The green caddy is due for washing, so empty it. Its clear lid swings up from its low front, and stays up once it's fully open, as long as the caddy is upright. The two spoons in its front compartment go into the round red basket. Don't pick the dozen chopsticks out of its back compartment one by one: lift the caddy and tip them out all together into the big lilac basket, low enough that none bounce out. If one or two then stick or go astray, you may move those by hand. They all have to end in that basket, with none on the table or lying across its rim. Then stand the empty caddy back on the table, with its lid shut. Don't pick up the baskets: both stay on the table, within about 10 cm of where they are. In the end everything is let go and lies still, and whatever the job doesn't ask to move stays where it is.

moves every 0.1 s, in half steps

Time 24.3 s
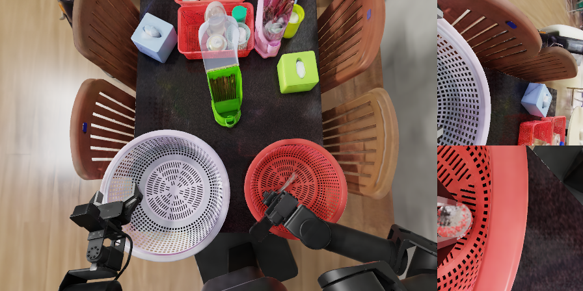C583 R540727224502600503423500564036e613640192 L415673243484559579598499521107e439667131

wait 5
R503470503500500500506 L471492501
R509438506500500500506 L442484500
R511402515501504502515 L409474501
R511380519501506504512 L396470502
R491390541505526520518 L388468500e413482517
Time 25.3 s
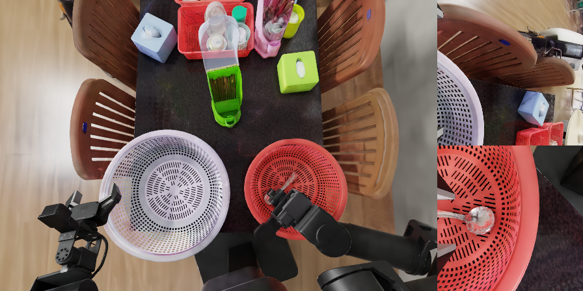C583 R541707228499600503427497569053e618633194 L399668243486559580598498519107e428666136

R472410561510544534512 L388468500e409474507
R463438571512554542514 L383468499
R456456575513560545509 L390468501
R456472575511564544511 L407472499
R449480576512564549508 L424478499
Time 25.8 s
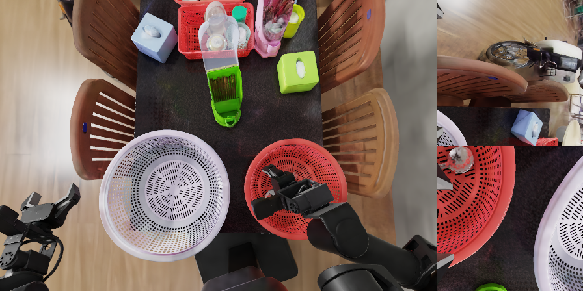C583 R530694246467592522477469592073e612638182 L374661243484559579598499520107e410659137

R451486578512564549510 L461488500e466476489
R453488577511564546507 L485494500e479482486
R451486576510562548510 L495502497
R450486574510562548507 L496502499
R452488574510564548510
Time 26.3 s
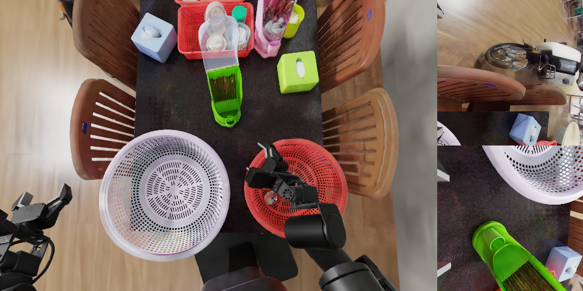C583 R518690267454569556545464581087e586656165 L370660243484559579598499521107e406656135

R448488573510562548507
R450488574510562548510e375530482 Le489486487
R450488574510562548507e431524519 Le486484484
R455490569509556544510 L497502495
R456490565510554542506
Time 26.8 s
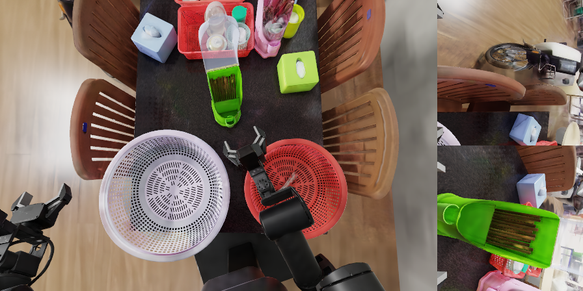C583 R507687286471544585592488538101e562664164 L370660243484559579598499520107e404654134

R464492551508542533506e487520548
R472496536505528522500 Le486484484
R487498519504512509500 Le486484484
R493500504e503502511 L497502497
hold
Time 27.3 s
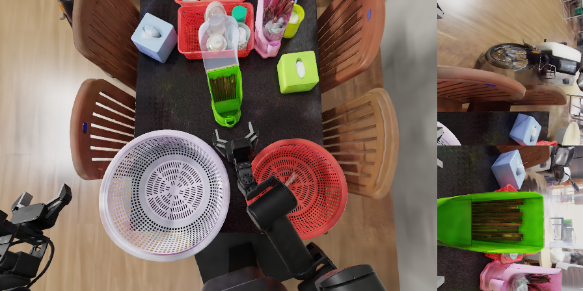C583 R502686292481538591598500521105e560666171 L370660243484559579598499520107e403653132

hold
hold
hold
hold
hold
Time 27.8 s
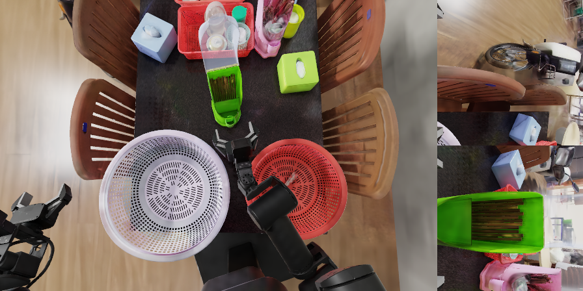C583 R502686292480538591598500521105e560667172 L370660243484559579598499521107e403653132

hold
R494508530500502500500
R489518557500504500500
R487524581500506500500
R485528591e490516596
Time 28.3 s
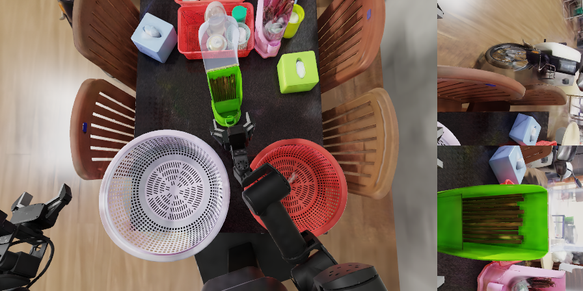C583 R500691304483538591598500519105e556669182 L370660243484559579598499521107e403653132

R487526592e500510597
R488526586
R489522565
R492516547
R496508524502502501476e513498536
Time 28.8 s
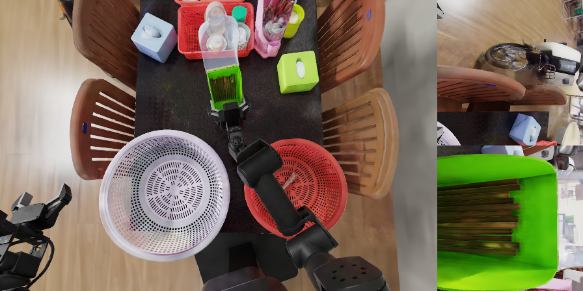C583 R497696320484538591598500518103e554670198 L370660243484559579598499521107e403653132

R498502508502502501476e519498522
R499502502501498498482
R501504498498500499488
R501506498498500499488
R501504498498500499488
R501504498
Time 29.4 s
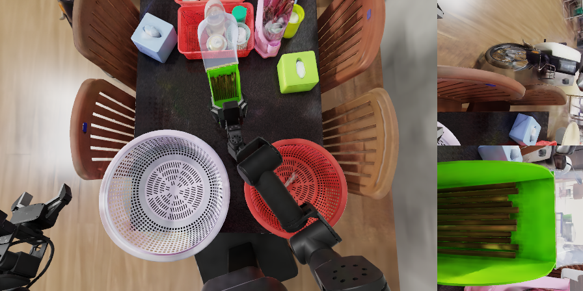C583 R497696321484537592598500518094e556670201 L370660243484559579598499521107e403653132

R501504498
R501504498
R501504498
R501504498
R501504498
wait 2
R501482498
R501460498
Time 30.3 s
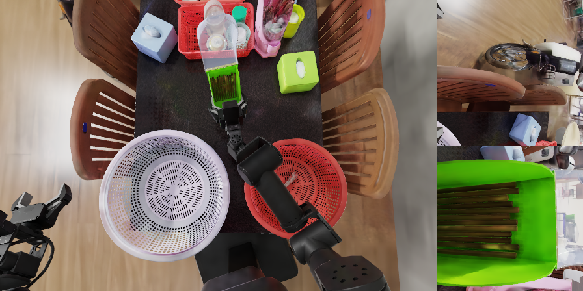C583 R497695320484539590598499518094e556670201 L370660243484559579598499521107e403653132

R501444502e525496523
R499432510505500503490e531494531
R497448512508498502490
R494466509508500502490
R497480505
